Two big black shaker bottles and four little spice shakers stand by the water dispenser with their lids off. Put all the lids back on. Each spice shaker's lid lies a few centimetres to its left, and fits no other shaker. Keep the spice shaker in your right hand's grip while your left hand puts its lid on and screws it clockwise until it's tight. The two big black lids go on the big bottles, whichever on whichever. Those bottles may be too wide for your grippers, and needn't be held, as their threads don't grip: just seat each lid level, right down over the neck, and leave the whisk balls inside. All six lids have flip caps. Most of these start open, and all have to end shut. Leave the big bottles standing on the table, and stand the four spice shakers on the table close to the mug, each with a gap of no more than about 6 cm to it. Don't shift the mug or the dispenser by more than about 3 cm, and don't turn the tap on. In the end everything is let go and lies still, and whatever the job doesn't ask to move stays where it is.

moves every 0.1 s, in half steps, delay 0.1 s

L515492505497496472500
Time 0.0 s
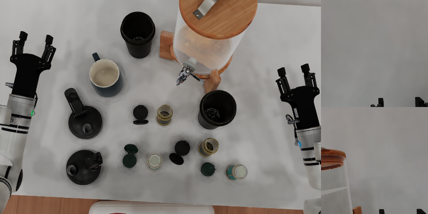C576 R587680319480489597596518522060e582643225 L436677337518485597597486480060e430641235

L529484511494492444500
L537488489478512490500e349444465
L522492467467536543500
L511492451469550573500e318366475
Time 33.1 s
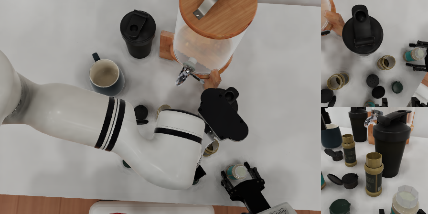C576 R558713261471557577594500535060e559629168 L524682263515599501543494410049e463583274

L493574465509578502500
L491570453508578500500
L496540466504544499500
L503510485500512500500
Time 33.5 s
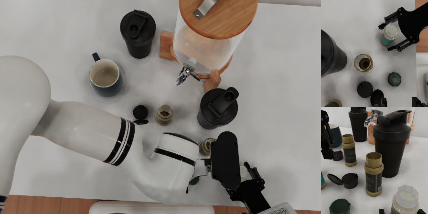C576 R558713261471557577594500535060e559629168 L522695256514599499497500400049e465589273

hold
hold
hold
hold
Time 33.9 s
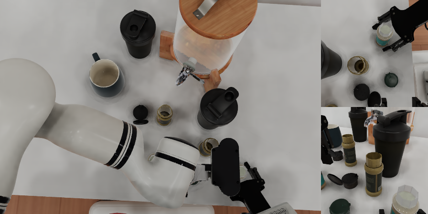C576 R558713261471557577594500535060e559629168 L522695256514599499496500400049e466590273

L512522500
L522542500
L533564494
L541578492
L530574488
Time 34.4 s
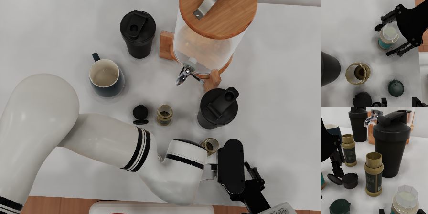C576 R558713261471557577594500535060e559629168 L528706258513599500496501400049e471598270

L518566488e515562473
L509552492e502552479
L502540491
L501520494
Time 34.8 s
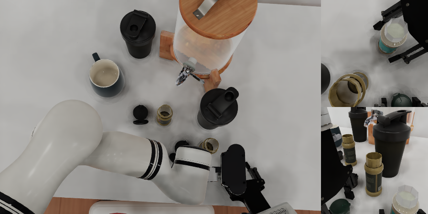C576 R558713261471557577594500535060e559629168 L531717256513599500496500400049e474607265

L502506498
hold
hold
R500500500500500500460 L500502500500500500460
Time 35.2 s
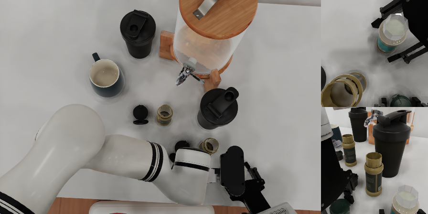C576 R558713261471557577594500535060e559629168 L531718256513599499496500400049e475609265

R500500500500500500460 L500502500500500500460
R500500500500500500460 L500500500500500500463
R500500500500500500464 L500500500500500500465
R500500500500500500463 L500500500500500500465
